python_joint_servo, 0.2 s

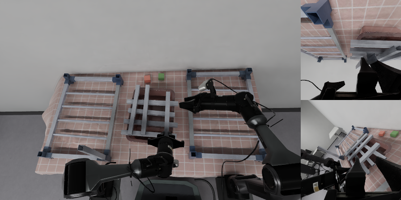R joints 5 86 -58 73 63 -63, 308 -81 257, 22 88 -42, 66 -45 -61, 49. L joints -77 93 -65 46 63 84, 194 0 169, 64 -5 -76, 9 100 1, 20. Camera 5 -2 941, 42 9 -90, 0 -100 -9
right.servo_j([0.094, 1.493, -1.017, 1.272, 1.099, -1.095])
right.gripper.move(0.049)
left.servo_j([-1.346, 1.632, -1.127, 0.803, 1.095, 1.470])
left.gripper.move(0.020)

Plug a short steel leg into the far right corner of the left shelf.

right.gripper.move(0.050)
left.servo_j([-1.332, 1.589, -1.141, 0.765, 1.121, 1.457])
left.gripper.move(0.000)
